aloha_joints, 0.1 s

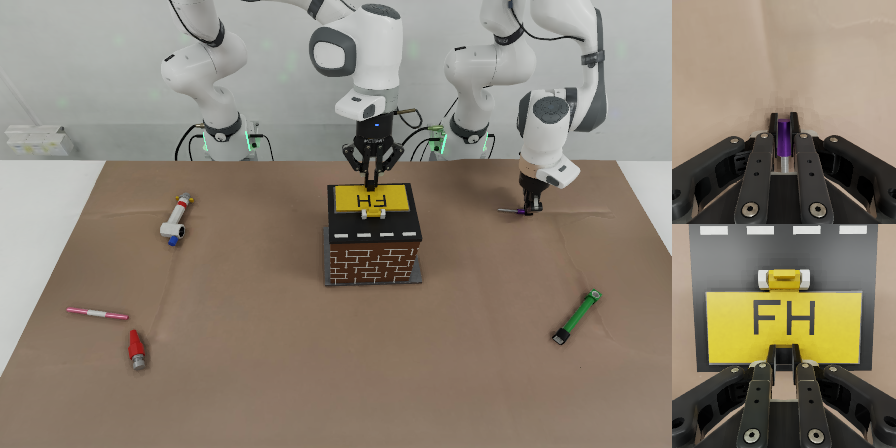R joints 40 4 9 -111 -17 125 58, 440 44 220, 31 0 -95, 3 -100 0, 18. L joints -5 -16 12 -163 31 148 -98, 358 502 18, 2 24 -97, 99 -13 -1, 13. Camera 1058 -40 876, -60 1 -80, 0 100 1
[-0.084, -0.280, 0.206, -2.838, 0.540, 2.575, -1.713, 0.15, 0.695, 0.070, 0.161, -1.931, -0.302, 2.190, 1.005, 0.21]

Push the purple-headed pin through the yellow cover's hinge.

[-0.084, -0.280, 0.206, -2.838, 0.540, 2.575, -1.713, 0.00, 0.695, 0.070, 0.161, -1.931, -0.302, 2.190, 1.005, 0.36]
